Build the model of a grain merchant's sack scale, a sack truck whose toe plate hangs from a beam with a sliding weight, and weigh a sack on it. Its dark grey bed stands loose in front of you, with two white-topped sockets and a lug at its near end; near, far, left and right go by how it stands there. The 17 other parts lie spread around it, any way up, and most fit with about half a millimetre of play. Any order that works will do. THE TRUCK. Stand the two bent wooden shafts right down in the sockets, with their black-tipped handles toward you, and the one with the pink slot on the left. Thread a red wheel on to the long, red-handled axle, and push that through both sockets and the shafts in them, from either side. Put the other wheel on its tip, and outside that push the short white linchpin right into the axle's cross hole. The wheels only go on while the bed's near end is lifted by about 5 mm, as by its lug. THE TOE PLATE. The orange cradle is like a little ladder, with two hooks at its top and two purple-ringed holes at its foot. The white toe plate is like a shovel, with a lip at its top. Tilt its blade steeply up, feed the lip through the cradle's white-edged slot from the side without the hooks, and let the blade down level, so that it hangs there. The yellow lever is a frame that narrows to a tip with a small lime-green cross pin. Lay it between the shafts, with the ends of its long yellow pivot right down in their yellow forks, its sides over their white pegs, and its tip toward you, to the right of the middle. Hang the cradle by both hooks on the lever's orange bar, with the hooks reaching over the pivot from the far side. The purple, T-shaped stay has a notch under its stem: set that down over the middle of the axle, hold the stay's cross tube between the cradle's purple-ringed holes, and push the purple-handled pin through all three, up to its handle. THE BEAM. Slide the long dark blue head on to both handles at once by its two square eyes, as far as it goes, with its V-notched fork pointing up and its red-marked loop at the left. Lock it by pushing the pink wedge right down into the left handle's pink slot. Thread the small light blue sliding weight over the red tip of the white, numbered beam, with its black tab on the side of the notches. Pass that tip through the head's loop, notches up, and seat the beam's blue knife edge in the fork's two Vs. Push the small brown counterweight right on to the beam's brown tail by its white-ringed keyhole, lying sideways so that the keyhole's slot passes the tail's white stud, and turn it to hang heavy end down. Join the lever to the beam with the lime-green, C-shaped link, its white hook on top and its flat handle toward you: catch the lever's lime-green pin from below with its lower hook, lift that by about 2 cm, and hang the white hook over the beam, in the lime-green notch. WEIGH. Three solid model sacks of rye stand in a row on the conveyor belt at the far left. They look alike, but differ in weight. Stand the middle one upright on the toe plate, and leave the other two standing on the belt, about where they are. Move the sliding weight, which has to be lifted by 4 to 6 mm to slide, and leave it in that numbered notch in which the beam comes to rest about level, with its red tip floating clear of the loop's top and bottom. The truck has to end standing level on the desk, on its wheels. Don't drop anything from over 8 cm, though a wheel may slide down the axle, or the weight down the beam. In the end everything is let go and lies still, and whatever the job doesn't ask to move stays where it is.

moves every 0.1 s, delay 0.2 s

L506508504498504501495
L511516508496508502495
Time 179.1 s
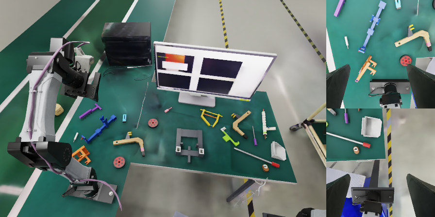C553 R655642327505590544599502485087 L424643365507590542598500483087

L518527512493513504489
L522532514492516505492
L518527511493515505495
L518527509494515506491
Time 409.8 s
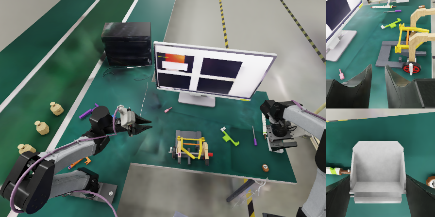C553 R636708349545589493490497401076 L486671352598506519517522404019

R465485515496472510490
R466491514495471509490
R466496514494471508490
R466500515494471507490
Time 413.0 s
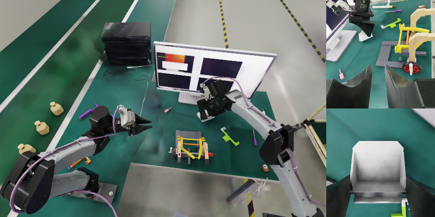C553 R561709393475589538588504548076 L486671352598506519517522404019

R479502504506482501490
R482505502504486501490
R486508500503489501490
R490509501502492502490
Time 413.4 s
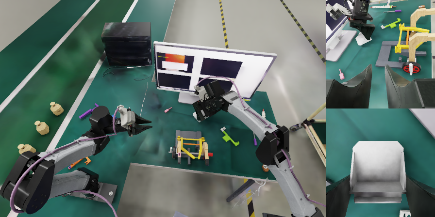C553 R556710395470587539580501560076 L486671352598506519517522404019

R493512498500494501490
R495513495499494500490
R494511496499494501490
R494510495499494501490
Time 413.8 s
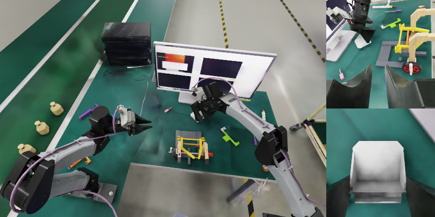C553 R554713396469586540578499562076 L486671352598506519517522404019

R494506496499495501490
R495505495499495501490
R494503495499495501490
R495503495499496501490
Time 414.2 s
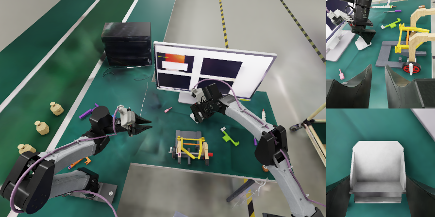C553 R554714396468586540578499563076 L486671352598506519517522404019

R495501495499496501490
R495501495499496501490
R495500496499496501490
R497499498
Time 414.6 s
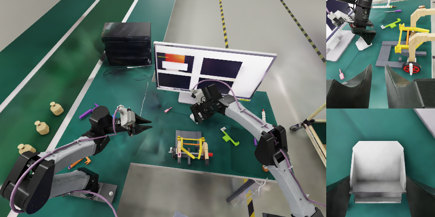C553 R554715396468586539577500564076 L486671352598506519517522404019

R498499499
hold
hold
R500499501
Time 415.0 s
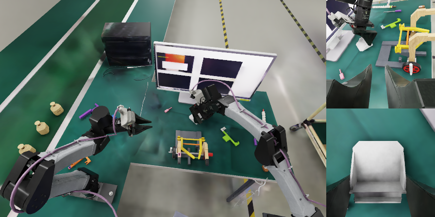C553 R553715395466586538575501566076 L486671352598506519517522404019

R500498502
R500499502
R500499502
hold
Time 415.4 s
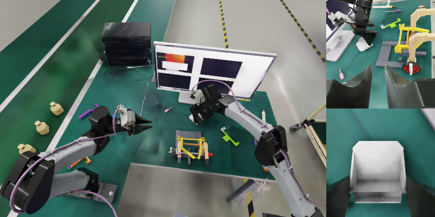C553 R553715395466586538575501566076 L486671352598506519517522404019

R501502500
R501503500
R501503500
R501503500
hold
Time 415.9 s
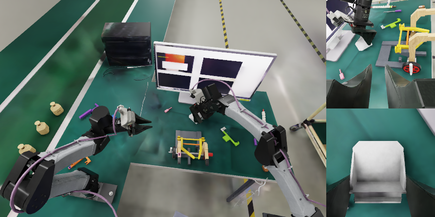C553 R553715395466586538575501566076 L486671352598506519517522404019

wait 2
R500501501
R500504501501500501490
R500505501
R501508499
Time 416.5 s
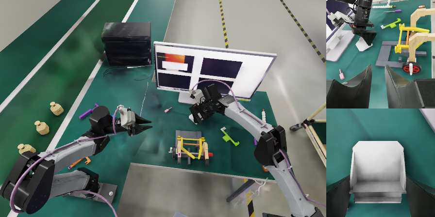C553 R552715396465586538575501566076 L486671352598506519517522404019

R502503498
hold
R501500498
R501500498
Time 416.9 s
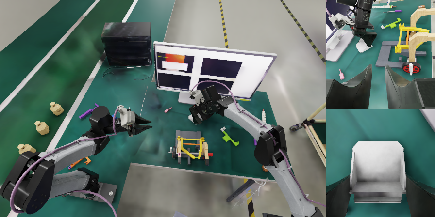C553 R552717396465586538575501566076 L486671352598506519517522404019

R501500499
R501497499
R501497498
R501497498
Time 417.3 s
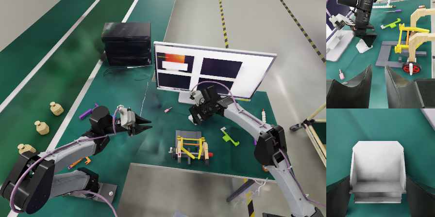C553 R552718396465585539575501566076 L486671352598506519517522404019

R501498498
R501497499
R501498499
R501497499
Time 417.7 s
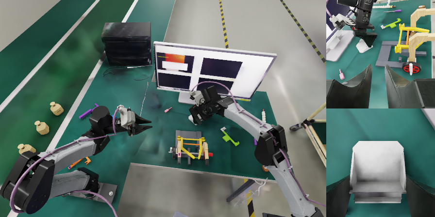C553 R552718396465585539575500566076 L486671352598506519517522404019

R500497499
R500498500
R500498500
R500498500501500500514 L497500503497496502500
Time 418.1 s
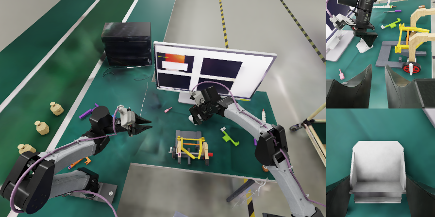C553 R553718395465586538575501566076 L486671352598506519517522404019

R500498500501500500513 L493500506495493503500
R502491499500500500511 L487495509494488505508
R503482500 L482488513495485507508
R503472500 L477487513496482509510
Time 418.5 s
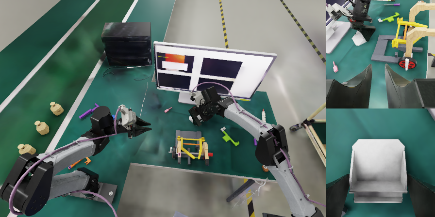C553 R553719394466586537575501566087 L485675351597513521519514403020

R502463503504501503500 L475488513498481510506
R503455503505501505500 L472493513498482511500
R505453502505502505500 L470497514498482512500
R510454498504502505500 L472500515498484512500
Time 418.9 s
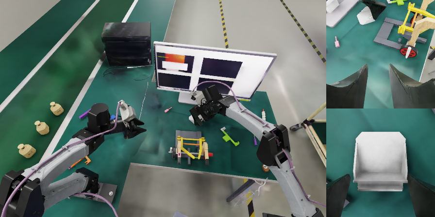C553 R554712392465586536574502567087 L476676352588531535536503407032

R513456497503503506500 L474501514499486512500
R513461496502504506500 L477500513500488511500
R513460495502504507500 L478501512499489511500
R513460493502504507500 L478502511498490511500
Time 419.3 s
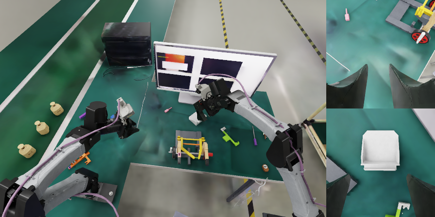C553 R557697390462583540575503566087 L468679353577546544550501413032

R514458492503504507500 L477504511497491511500
R514457491503504508500 L476506511497491511500
R515457490503504508500 L476506510496492512500
R515458489503504508500 L476506510496492512500
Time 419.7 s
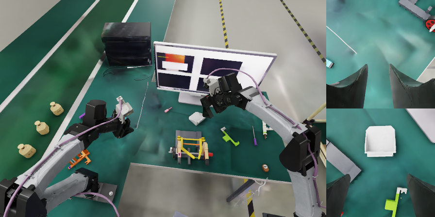C553 R561685386458580542576506564087 L461683354566558548558501419032

R515460489503503508500 L476506510496493512500
R515461488503503508500 L475507509495493512500
R516462488502503508500 L475508508495494512500
R516462488502503507500 L475507507495494513500
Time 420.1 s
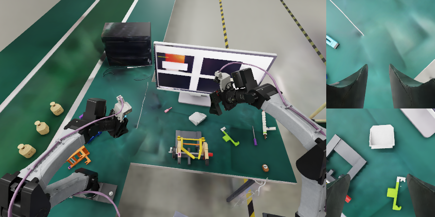C553 R565673381454576546577509563087 L455686355555569547564501423032

R516462487502503507500 L475506505494495513500
R516464486501503507500 L475506505494495513500
R516464486501503507500 L474505505494495513500
R516464487501503507500 L474505503493496513500
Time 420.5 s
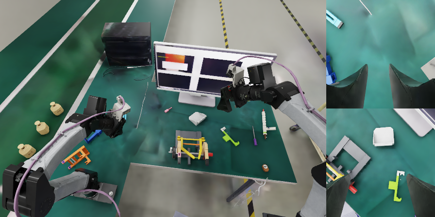C553 R571657375449570550577512562087 L446690355540582541569502428032

R516464488502503507500 L473505502493496512500
R515462489502503507500 L473504501493497512500
R515459488503503507500 L474503499492497512500
R514455490504502508500 L474502499492498513500
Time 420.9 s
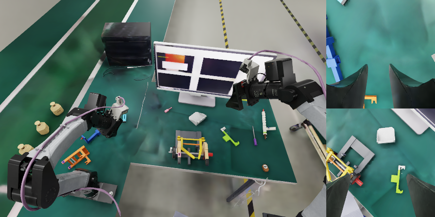C553 R576647369446567552578516561087 L438693353527591533573503432032

R514452489505502508500 L474501498492498513500
R514451489505502508500 L473501496491499512500
R514452488505502508500 L473501496491499512500
R514453487505502508500 L474500496491500512500
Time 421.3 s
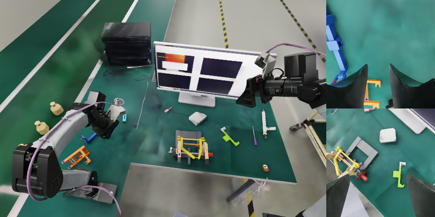C553 R581634364444562554578518560087 L431695351514597521574504433032

R514455485505502507500 L474498495490500512500
R514456485505501507500 L474497494490500511500
R514458483505501507500 L474497494489501511500
R514461482505501507500 L475496493489501511500
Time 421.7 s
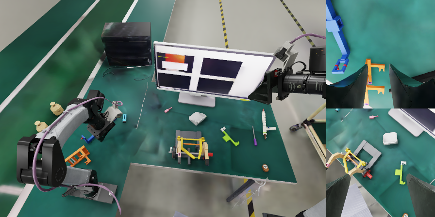C553 R586621358441557557577521560087 L424695348502600508575504434032

R512466482505501506500 L477496494490502510500
R508474488504501505500 L482495497494502508500
R506479491503501504500 L482495497493502507500
R505484493501501503500 L483494496492502507500
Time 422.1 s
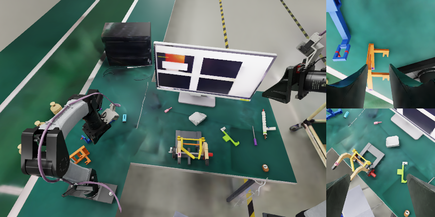C553 R590610351438551560577521561087 L418694345493600496575502434032

R506486495501502503500 L483495496492502507500
R504488498502502503500 L485495497493502506500
R503494501 L488495498495501505500
R503495501 L489495499495501504500
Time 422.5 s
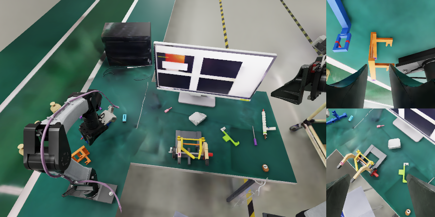C553 R592605347437548561576522561087 L413693343487598487574501433032

R502495502 L489495499495502504500
R502496503 L489495499495502504500
R501496504 L489495498495502504500
R501497504 L491495499495502503500
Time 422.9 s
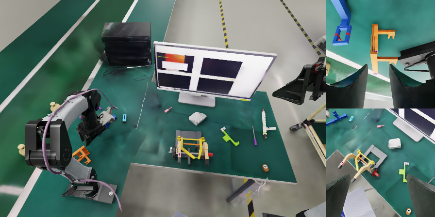C553 R592605346437548561576522561087 L411692342483597481574500432032

R501497504 L493496500497501502500
R501500505 L495497502
R500500505 L497497502
R500500505 L497497502
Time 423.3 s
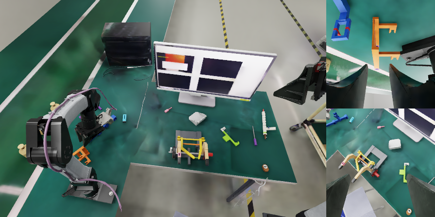C553 R592604346437547562577523560087 L409691341481596478573499432032

R499502505 L498497502
R499504505 L498498502
R499504505
R499503503
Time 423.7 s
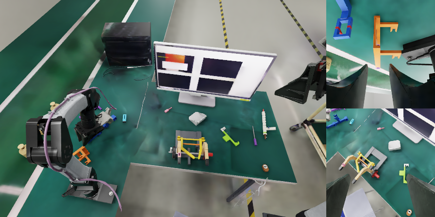C553 R593603346437546563577522560087 L409691342481596478573499432032

R500502502
hold
hold
hold
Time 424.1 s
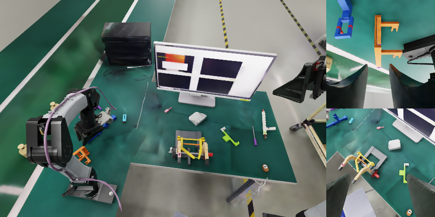C553 R592604347437547562577523560087 L409691342481596478573499432032

L499506499
L498512498
L497517497
L497519492
L498516491497500500500
L499512492497501500500
L500510493
